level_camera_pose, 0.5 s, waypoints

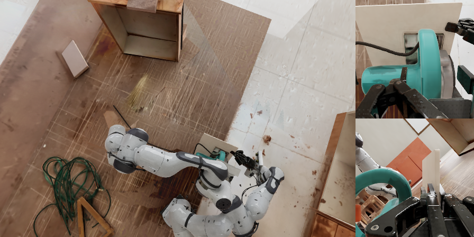R 364 1292 -22, -82 -18 54, 30 67 68, 8. L 251 1163 -101, 18 89 41, 92 0 -40, 72. Camera 1501, -1 99 16, 100 1 0
R591823244418482554530567568008 L563791225518589541592500460072

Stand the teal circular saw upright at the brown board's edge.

R591823244418482554530567568000 L565799228518589541592500460072
